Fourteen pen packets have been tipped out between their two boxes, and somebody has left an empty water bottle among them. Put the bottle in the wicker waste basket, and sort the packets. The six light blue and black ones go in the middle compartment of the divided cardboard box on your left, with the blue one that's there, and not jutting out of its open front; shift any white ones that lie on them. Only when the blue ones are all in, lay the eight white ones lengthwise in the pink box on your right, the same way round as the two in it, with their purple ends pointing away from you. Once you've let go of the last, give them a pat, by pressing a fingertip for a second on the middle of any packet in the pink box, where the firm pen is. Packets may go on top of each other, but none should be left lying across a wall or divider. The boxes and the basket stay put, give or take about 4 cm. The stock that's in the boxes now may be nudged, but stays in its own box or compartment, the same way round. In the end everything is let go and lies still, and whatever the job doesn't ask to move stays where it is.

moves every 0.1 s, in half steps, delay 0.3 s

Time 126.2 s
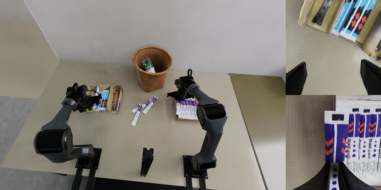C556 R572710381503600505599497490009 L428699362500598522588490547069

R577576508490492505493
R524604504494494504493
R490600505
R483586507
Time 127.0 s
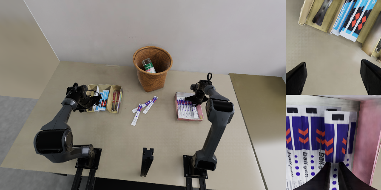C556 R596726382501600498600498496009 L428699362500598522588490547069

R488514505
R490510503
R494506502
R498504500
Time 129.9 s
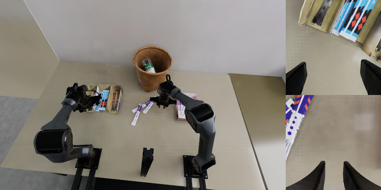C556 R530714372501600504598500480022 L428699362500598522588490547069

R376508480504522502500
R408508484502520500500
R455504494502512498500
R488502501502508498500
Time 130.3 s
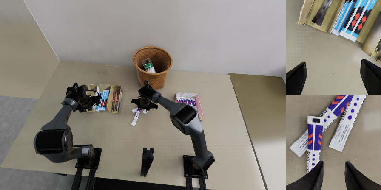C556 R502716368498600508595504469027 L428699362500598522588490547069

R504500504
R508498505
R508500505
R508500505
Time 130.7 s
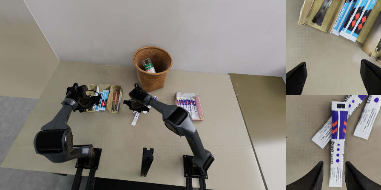C556 R496717367498600509593505465027 L428699362500598522588490547069

R508500503
R506500503
R504500502
hold
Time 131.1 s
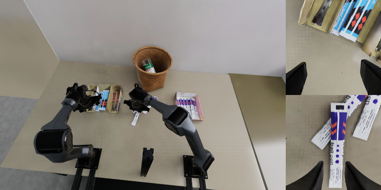C556 R496717367499600509593504465027 L428699362500598522588490547069

hold
R504532502496500494500
R506564501491500491500
R506580501491500493500
R504580504494500497500
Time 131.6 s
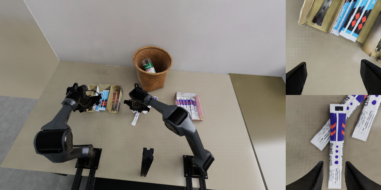C556 R497717367500600509593503464027 L428699362500598522588490547069

R499548506
R495524506
R494508502
R494504502
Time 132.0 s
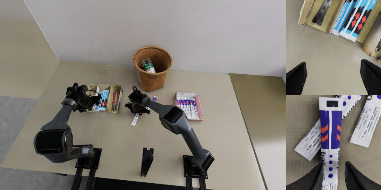C556 R499730367505600504593496464027 L428699362500598522588490547069

R494502502502500504494
R494502501502500502494
R496502500500500502476
R496500500500500502479
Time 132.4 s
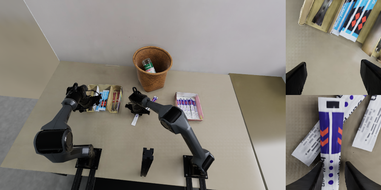C556 R499730367505600504593497464025 L428699362500598522588490547069

R496486500500498502493
R496472500502500504493
R496430500507500507493
R496392500511500511493
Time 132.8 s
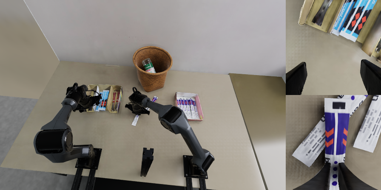C556 R498731367505600505593497464009 L428699362500598522588490547069

R496384500511500513493
R502396498509500509493
R506438496504500504493
R506468496
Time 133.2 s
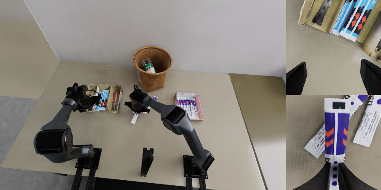C556 R497718368498599510593505464009 L428699362500598522588490547069

R504484498
R504488498
R504488498
R504488498
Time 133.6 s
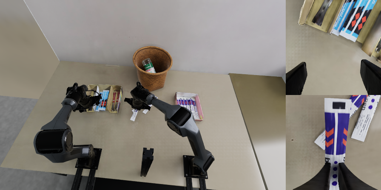C556 R497712368497599512593508464009 L428699362500598522588490547069

R502488498
R500492500
R500494502
hold
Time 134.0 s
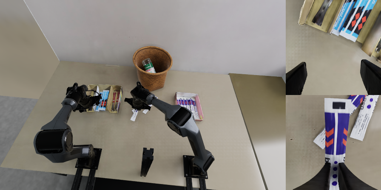C556 R497711368497599512593507464009 L428699362500598522588490547069

hold
hold
hold
hold
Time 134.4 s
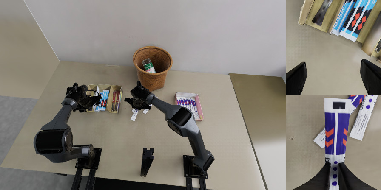C556 R497711368497599512593507464009 L428699362500598522588490547069

R532500503500494498493
R563500509500490496493
R614504517498484494493
R645506524498478494493
R665508526498476494493
R669506526496478494493
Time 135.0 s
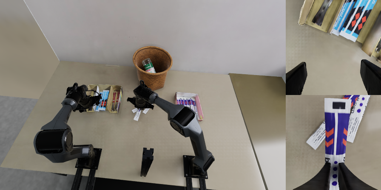C556 R507710368499599511595504468009 L428699362500598522588490547069

R667506524496480496493
R667506524496480496493
R668508522494482499493
R668508522494484499493
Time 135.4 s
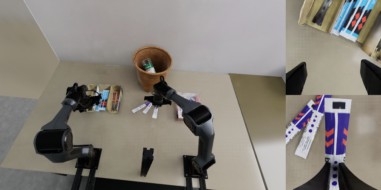C556 R535709373502600507598500479009 L428699362500598522588490547069

R668508522494484501493
R666506522494484501493
R654524519494486501493
R640542518492486503493
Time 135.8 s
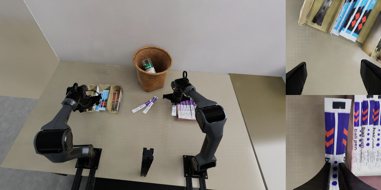C556 R564709377502600504599498487009 L428699362500598522588490547069

R579584507492490503493
R524614502494494502493
R490610501
R482594500
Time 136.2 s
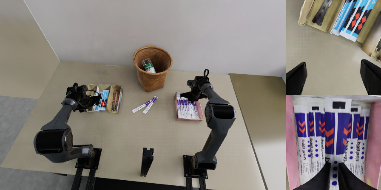C556 R589713380502600502600498494009 L428699362500598522588490547069

R486558501
R488534501
R490522499
R488518497
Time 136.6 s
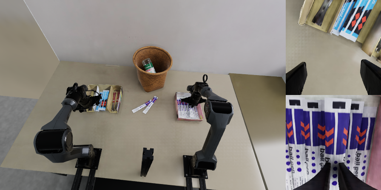C556 R589727380502600501600498496009 L428699362500598522588490547069

R488518497
R490518497
R492516497
R494510497
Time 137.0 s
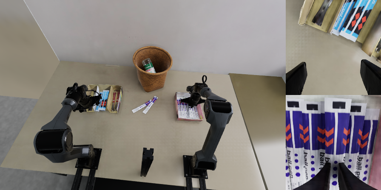C556 R589727381502600501600498496009 L428699362500598522588490547069

R496504498
hold
hold
hold
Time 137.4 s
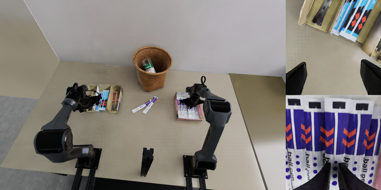C556 R588729380501600501600499495009 L428699362500598522588490547069

hold
R500502500500500500514
R500502500500500500511
R500500500500500500507
hold
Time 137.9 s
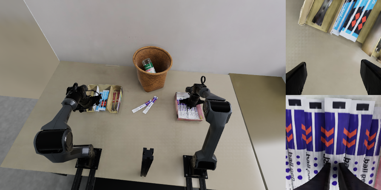C556 R588729380501600501600499495011 L428699362500598522588490547069

hold
hold
R502468502
R502438502
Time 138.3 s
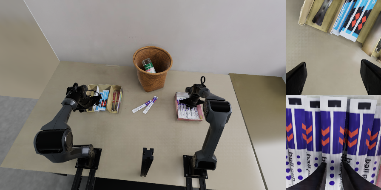C556 R588729380501600501600499495019 L428699362500598522588490547069

R486396503502504500500
R470366504504508500500
R416404505506524501500
R368452505506540503500
R336490504504550506500
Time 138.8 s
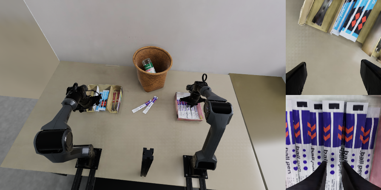C556 R586718381501600501600499493019 L428699362500598522588490547069

R326502507507556507500
R328506510507560509505
R328510512507562509505
R329510514505564512505
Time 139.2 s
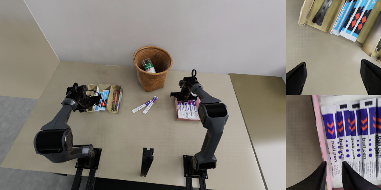C556 R562713381500600503596501471019 L428699362500598522588490547069

R328510512505566512500
R332510510501568512500
R338510508499568512500
R372508503497556510500
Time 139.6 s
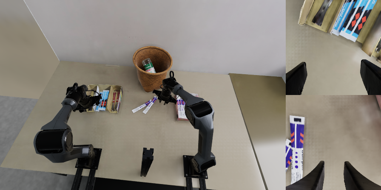C556 R533716383497600508580507441025 L428699362500598522588490547069

R404506500497544508500
R452500500496526504500
R482498500498514500500
R500496500
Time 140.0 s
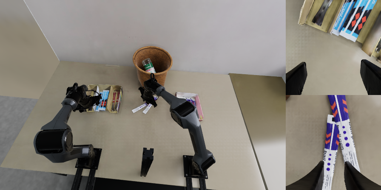C556 R509718384493599510556512418025 L428699362500598522588490547069

R504496500
R504494500
R504494500
R502496500
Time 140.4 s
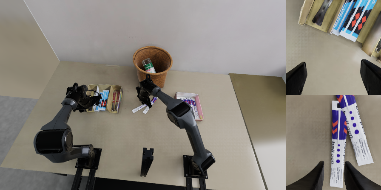C556 R507719384493599510551512415025 L428699362500598521588490547069

hold
hold
hold
hold
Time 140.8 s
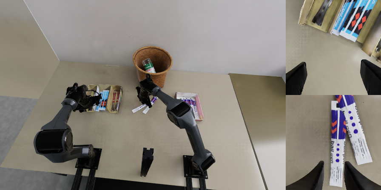C556 R507718384493599509551511415025 L428699362500598521588490547069

R502532500496500496500
R502564500491500493500
R502580500489500493500
R502580500489500493500
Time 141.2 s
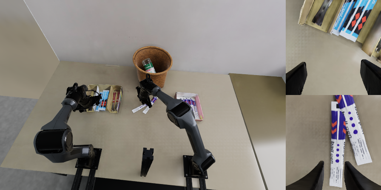C556 R507719384494599509552511415025 L428699362500598521588490547069

R500548502494500497500
R496520502
R496504502
R498504500
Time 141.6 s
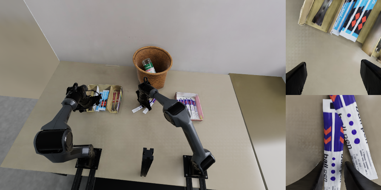C556 R508731384499600502552503414025 L428699362500598521588490547069

R498504500500498500495
R498504500500498500495
R500504500500500500477
R500504498498500500480
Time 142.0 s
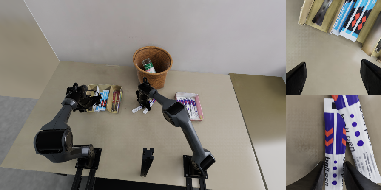C556 R507731384499600503552503414023 L428699362500598521588490547069

R500488500502500502493
R500472500504500504493
R500430500511500509493
R498386502517500513493
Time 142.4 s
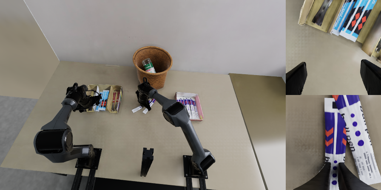C556 R507731384499600503552503415008 L428699362500598521588490547069

R495372506519500514493
R495382508519500514493
R500426504511500509493
R504462502506500505493
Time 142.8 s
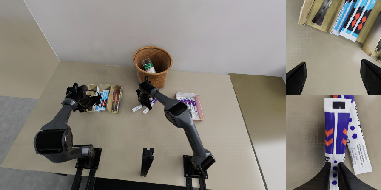C556 R507720384495600508552510415008 L428699362500598521588490547069

R506482499
R506486501
R504482504
R502482504
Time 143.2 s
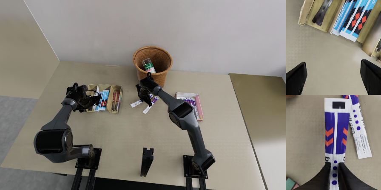C556 R507713384492599512552514416008 L428699362500598521588490547069

R504484504
R502490502
hold
hold
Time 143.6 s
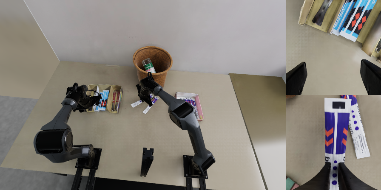C556 R507711384491599513552516416008 L428699362500598521588490547069

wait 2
R530500499500488496493
R562502499501476492493
R612500497501456486493
R646500496501442484493
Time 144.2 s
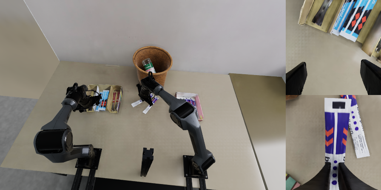C556 R508711384491599513553516416008 L428699362500598521588490547069

R668500496500434482493
R674500497498432482493
R674500495497432484493
R676500495495434484493
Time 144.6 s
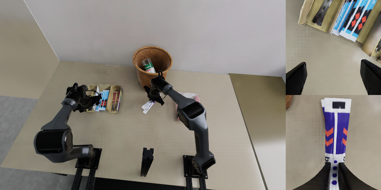C556 R529710383494599510574511434008 L428699362500598521588490547069

R676502493495436486493
R676502493493436487493
R662518492491440491493
R648532492491444493493
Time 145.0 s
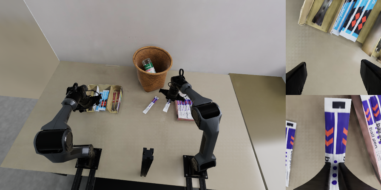C556 R557710382498600505593504463008 L428699362500598521588490547069

R588570491492464495493
R534606495494480497493
R502606498496492496493
R492590501
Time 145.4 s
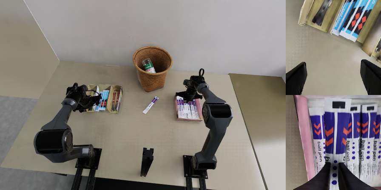C556 R582713381499600502600501491008 L428699362500598521588490547069

R492552503
R494528502
R496514500
R498512498
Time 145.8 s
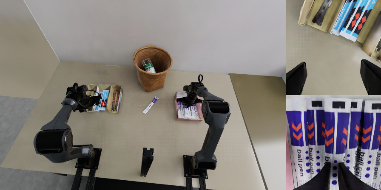C556 R582727380500600501600500493008 L428699362500598521588490547069

R498512496
R498510498
R498506498
R500504498
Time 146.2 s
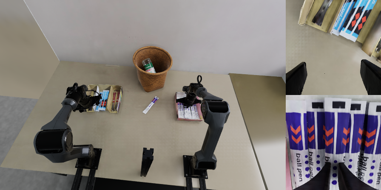C556 R582728381500600501600500494008 L428699362500598521588490547069

hold
hold
R500500500500500500514
R500500500500500500511
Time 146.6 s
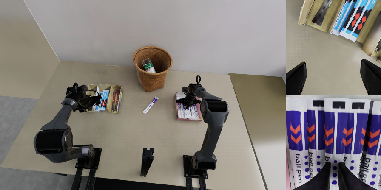C556 R581729380501600500600499495008 L428699362500598521588490547069

R500500500500500500507
hold
hold
hold
R500472500
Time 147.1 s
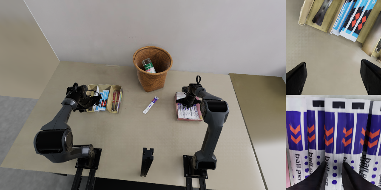C556 R581729380501600500600499495019 L428699362500598521588490547069

R500444500
R488404501502504500500
R476370504504506500500
R424402506508518499500
R378450506512530501500
R346490505512540503504
R336502508516544505500
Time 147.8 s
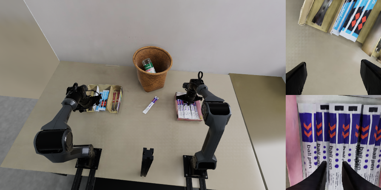C556 R578714381501600502600499491019 L428699362500598521588490547069

R338508510517548509505
R339512514517550511500
R341512515517552513500
R345510515515552515500
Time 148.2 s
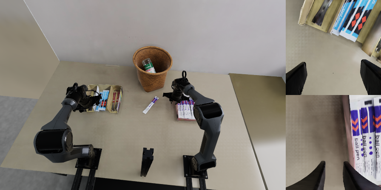C556 R551715381502600508595501470023 L428699362500598521588490547069

R377506512513542513500
R405504512509534511500
R449500510507520507500
R479496510504510504500
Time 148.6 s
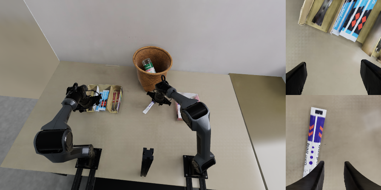C556 R526718382499599515583509446025 L428699362500598521588490547069

R495494506
R499492508
R497492508
R497492506
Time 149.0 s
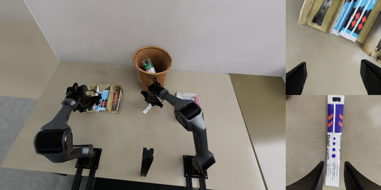C556 R520719382498598517578512439025 L428699362500598521588490547069

R498494504
hold
hold
R500528504
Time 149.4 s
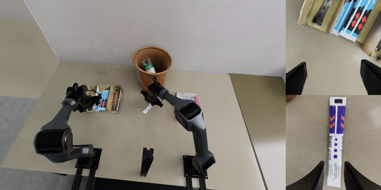C556 R520718383498598518578513439025 L428699362500598521588490547069

R499560506
R499576508
R502582506
R502554502
R502528500
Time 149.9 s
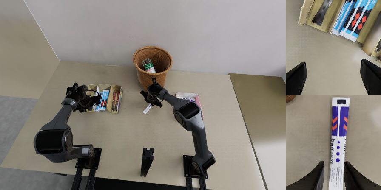C556 R519724385497598519578514440025 L428699362500598521588490547069

R504510498
R504506498
R504506496498500500496
R504506496
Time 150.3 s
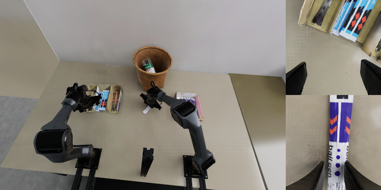C556 R519730385498598519579514440025 L428699362500598521588490547069

R504506498498500500477
R502504500498502500479
R502488498500502500492
R502472498500502500493
